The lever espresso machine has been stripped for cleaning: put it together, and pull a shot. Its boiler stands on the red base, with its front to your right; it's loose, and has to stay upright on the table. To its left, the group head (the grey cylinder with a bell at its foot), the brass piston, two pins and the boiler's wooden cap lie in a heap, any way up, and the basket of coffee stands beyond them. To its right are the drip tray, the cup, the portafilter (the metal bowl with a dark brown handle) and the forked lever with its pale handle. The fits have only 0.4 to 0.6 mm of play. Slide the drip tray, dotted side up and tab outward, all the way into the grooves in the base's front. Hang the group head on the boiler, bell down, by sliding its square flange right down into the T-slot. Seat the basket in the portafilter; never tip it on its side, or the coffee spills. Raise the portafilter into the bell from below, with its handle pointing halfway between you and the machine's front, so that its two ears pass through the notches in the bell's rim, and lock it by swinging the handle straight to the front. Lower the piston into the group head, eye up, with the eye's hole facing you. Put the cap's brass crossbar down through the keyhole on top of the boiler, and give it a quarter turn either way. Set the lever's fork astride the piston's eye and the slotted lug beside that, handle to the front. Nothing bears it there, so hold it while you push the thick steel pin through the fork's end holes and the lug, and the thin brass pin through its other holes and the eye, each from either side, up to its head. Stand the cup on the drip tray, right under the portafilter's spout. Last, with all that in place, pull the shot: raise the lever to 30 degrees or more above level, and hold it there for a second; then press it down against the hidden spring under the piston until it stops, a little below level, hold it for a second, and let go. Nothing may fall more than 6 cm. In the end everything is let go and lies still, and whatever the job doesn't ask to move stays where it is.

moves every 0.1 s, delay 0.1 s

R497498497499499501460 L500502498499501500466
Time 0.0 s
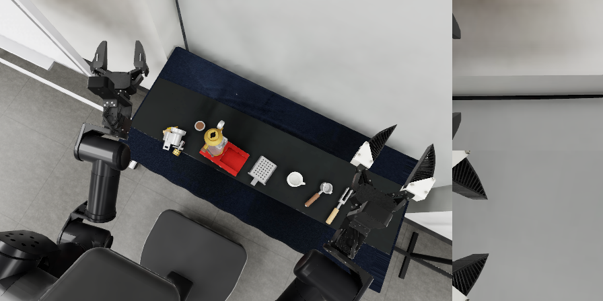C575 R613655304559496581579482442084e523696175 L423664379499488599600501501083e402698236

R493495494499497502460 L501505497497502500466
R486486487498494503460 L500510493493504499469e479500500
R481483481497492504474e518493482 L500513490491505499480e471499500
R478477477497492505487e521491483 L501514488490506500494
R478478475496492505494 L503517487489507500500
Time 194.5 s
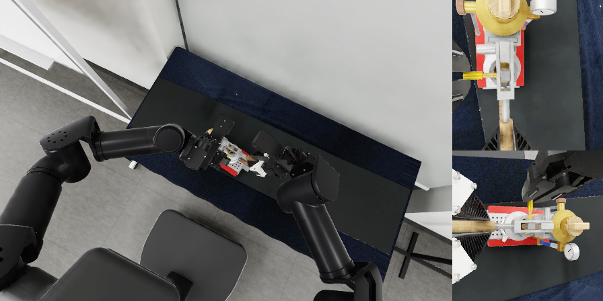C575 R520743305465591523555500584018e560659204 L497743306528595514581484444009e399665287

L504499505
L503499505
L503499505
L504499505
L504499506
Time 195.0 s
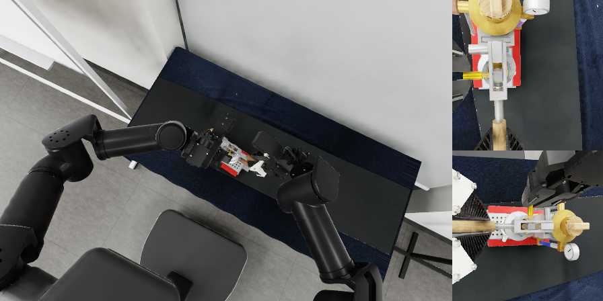C575 R520743305465591523555500584018e560659204 L498743308528595514581484444009e401664288

L504499506
L504500505
L503500503
L501499502
hold
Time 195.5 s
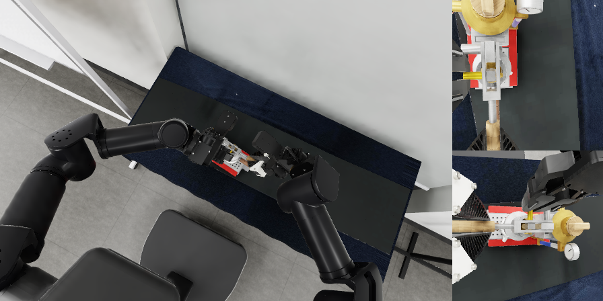C575 R520743305465591523555500584018e560659204 L500743310528595514581484444009e403664288

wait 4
L501499501501500499514
L501499501501500499512
L501500501500499500510
L499502498
L499501498
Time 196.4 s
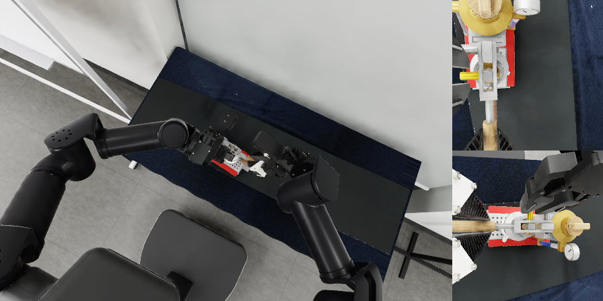C575 R520743305465591523555500584018e560659204 L500743310529595515581484444019e403664288

hold
hold
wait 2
L499498499
L498495499
L496487498
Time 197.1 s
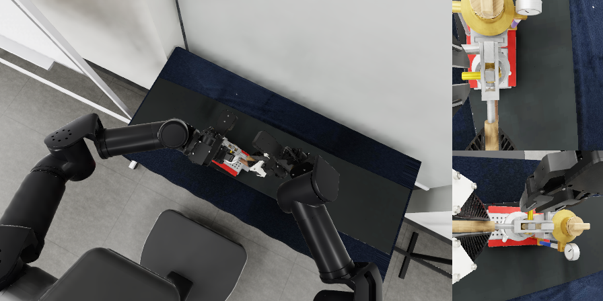C575 R520743305465591523555500584018e560659204 L500742310528595515582484444020e402664288

L495480498
R500498501499500499490 L495475497
R500496501498500497490 L495472497
R499490501495500492490 L496478498
R499486501493500489490 L498485499
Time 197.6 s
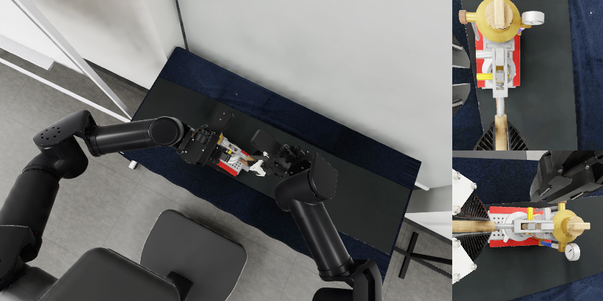C575 R520742304468592521555500583018e559658207 L496733308528595514582484444020e398662289

R499483503492499487490 L499493500
R498482503492499487490 L501496501
R498482503491499486490 L501498501
R497482504491499486490 L501499501
R497483504493499489490
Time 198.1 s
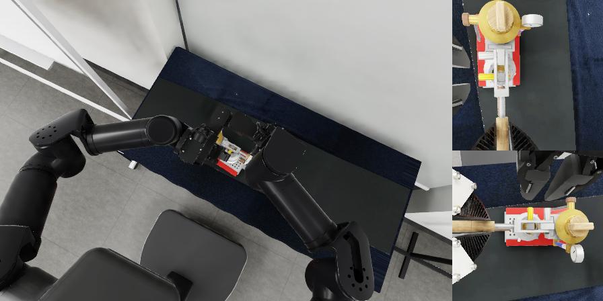C575 R520736305487599509555500583018e553648223 L496730308528595514581484444020e397661290

R497485504495500492490
R498489503496500494490
R498490503498500496490
R498490503
R498490503500500499490
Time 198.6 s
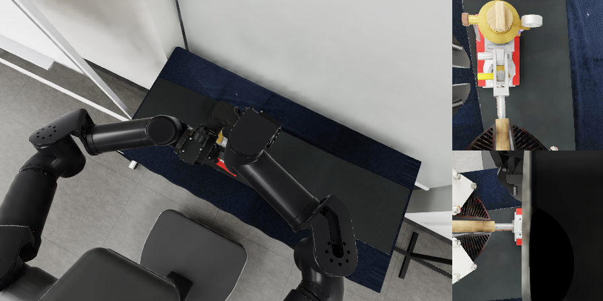C575 R518730306500600500555500583018e544639234 L496730308528595515581484444020e397661290

R498490503
R498492503
R498492502
R499494502
R500496502
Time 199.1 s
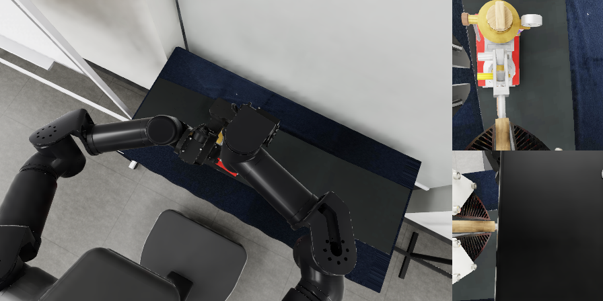C575 R517727306501600500555500584018e543637236 L496730308528595515581484444020e397661290

R500497501
R500497501
R500498501
R500498501
R500498501
R500498501
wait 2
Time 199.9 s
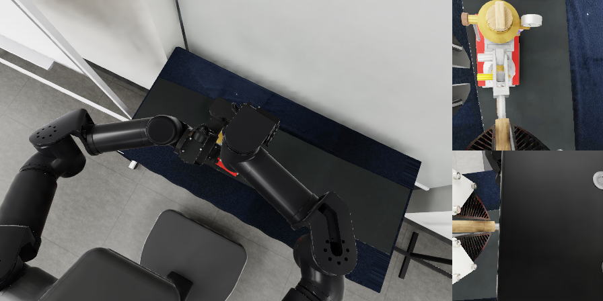C575 R517727306501600500555500583018e543636236 L496730308528595515581484444020e397661290

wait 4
R501502500
R502504500
R504509498
R506514497501500501490
R507518496503500504490
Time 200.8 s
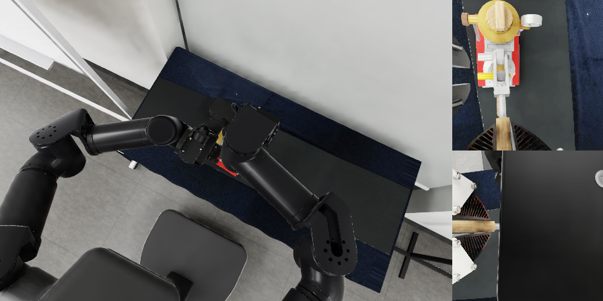C575 R517727307501600500555499584018e544638234 L496730308528595515581484444020e397661290

R507520495505500507490
R505520495506500510490
R504519495507501512490
R504519495508501513490
R503520496508500512490
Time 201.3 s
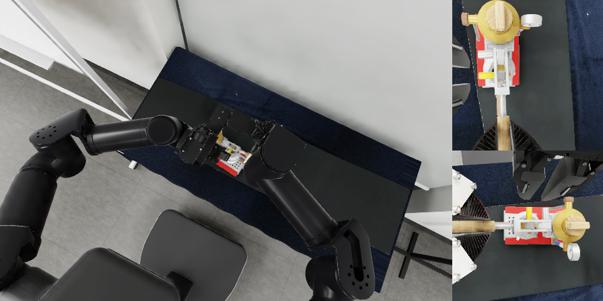C575 R519735306485598510555499584018e554648222 L496730308528595515581484444020e397661290

R502519496508500512490
R501519496508501512490
R500520496508501513490
R500519496508501513490
R500513496504501508490
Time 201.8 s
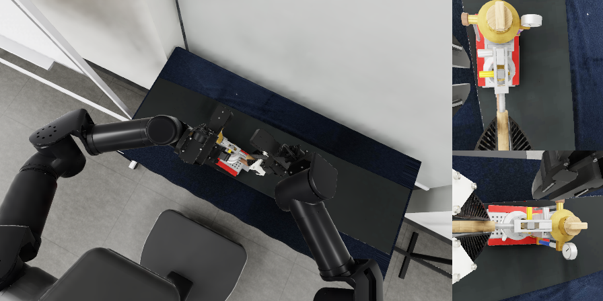C575 R520742305465590524555499584018e560658205 L496730308528595515581484444020e397661290

R499512496503500505490
R498513497503500505490
R498514496503500506490
R498511496501500504490
R498510496500500502490
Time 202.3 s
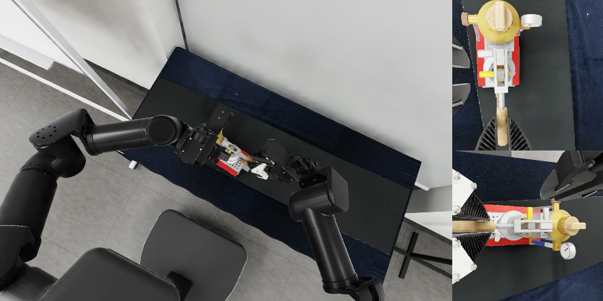C575 R520746305456584530555499584018e561663197 L496730308528595515581484444020e397661290

R497511496500500502490
R496513495
R496512495500501501490
R496511495
R496510495
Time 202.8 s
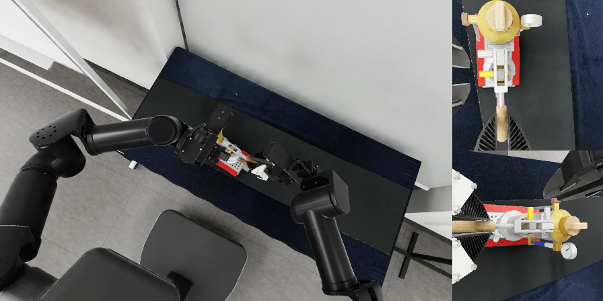C575 R520748305454583531555499583018e561664196 L496730308528595515581484444020e397661290

R496510495
R496510495
R496510495
R496509495
R496509495
R496509495
R496509495
R496509495
R496509495
R496509495
R496509495
R496509495
R496509495
R496509495
R496509495
R496509495
R496509495
R496509495
R496509495
R496509495
R496509494
R496509493
R497506492497499499490
R497503491495499497490
R498500492494499495490
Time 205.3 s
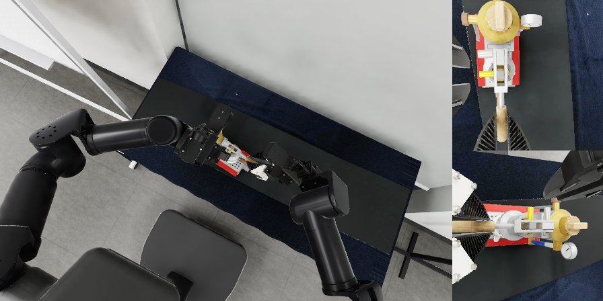C575 R520748305454583532555498583018e561664196 L496730308528595515581484444020e397661290

R497497494494499494490
R497499494495499496490
R497500494496499497490
R497503494497500499490
R497504494
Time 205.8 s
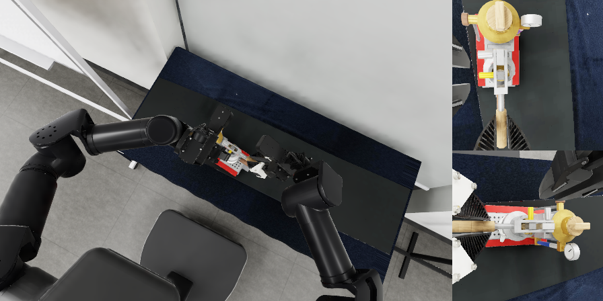C575 R520745305462589526555499583018e560661201 L496730308528595515581484444020e397661290

R497505495
R497505495
R497505495
R497505495
R497504495
R498504496
R498504496
R498504496499499500523
R498503496499499500523
R498503497499500500520
R501499501500500500511
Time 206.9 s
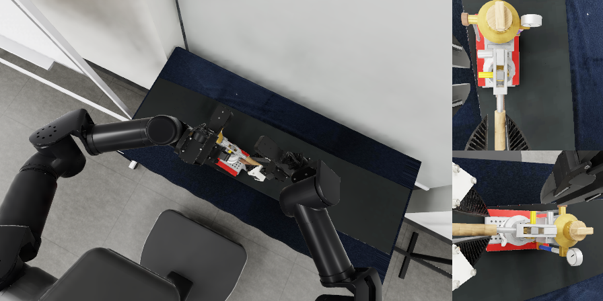C575 R519747303462589524555501584033e560661201 L496730308528595515581484444020e397661290

R501498503
R501498503
R501498502
R501499501
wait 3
R501499500
hold
R502496499
R504493498
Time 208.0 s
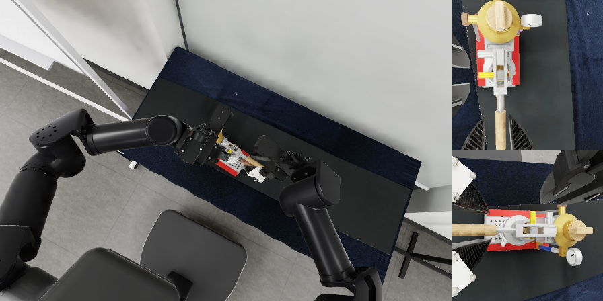C575 R519746303462589524554501584040e560661202 L496730308528595515581484444020e397661290

R506486496
R507481495
R510476494
R511474493
R510477494
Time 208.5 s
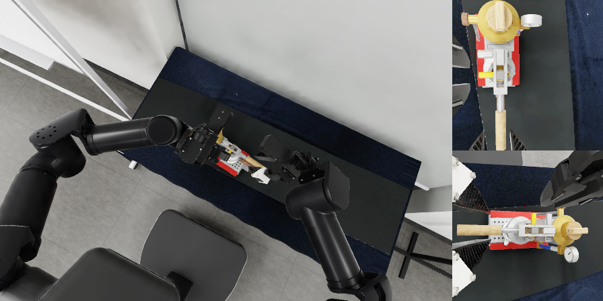C575 R523738301462589524554501584040e563657199 L496730308528595515581484444020e397661290

R508480495
R505487496
R504491497
R501496498
hold
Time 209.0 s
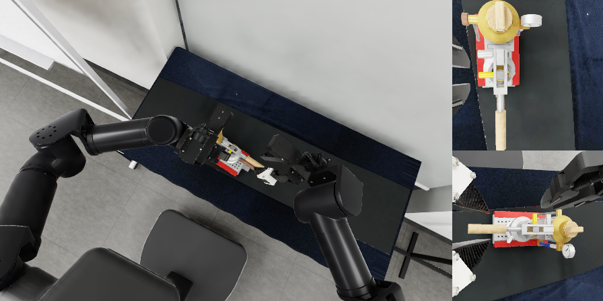C575 R526731299462589524554501584040e566654197 L496730308528595515581484444020e397661290

hold
hold
hold
hold
hold
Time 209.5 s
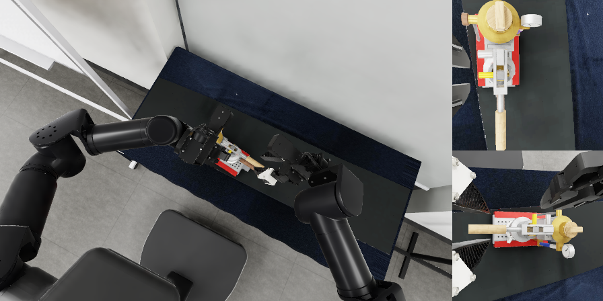C575 R526731299462589524554501584040e566654197 L496730308528595515581484444020e397661290

hold
hold
hold
hold
hold
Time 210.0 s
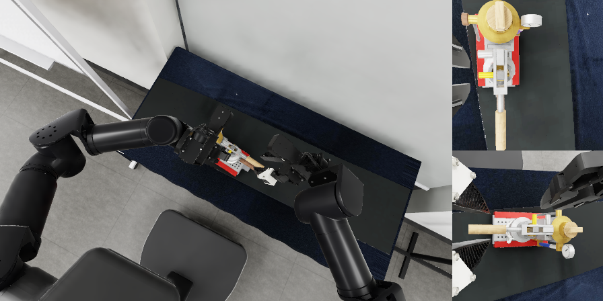C575 R526731299462589524554501584040e566654197 L496730308528595515581484444020e397661290

hold
hold
hold
hold
hold
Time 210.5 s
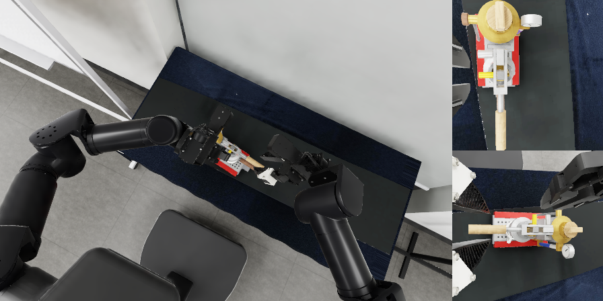C575 R526731299462589524554501584040e566654197 L496730308528595515581484444020e397661290

done
